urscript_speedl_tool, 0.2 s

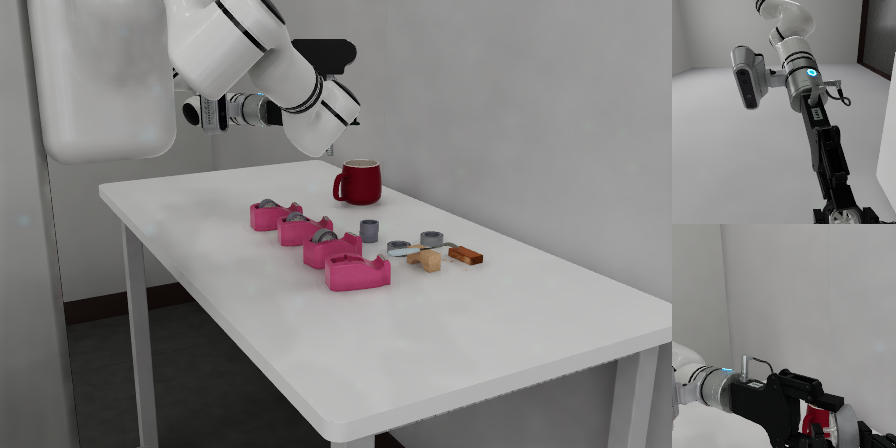R -7 196 1230, 1 17 99, 100 0 -1, 32. L -14 198 1254, 75 -4 -66, 0 100 -5, 41. Camera 440, 0 29 96, 100 0 0

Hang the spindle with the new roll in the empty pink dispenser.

speedl(in_tool([-0.002, 0.001, 0.004, 0.00, 0.00, 0.00]), a=5) # right
rq_move(255) # right
speedl(in_tool([0.009, 0.005, -0.004, -0.02, 0.00, 0.00]), a=5) # left
rq_move(255) # left
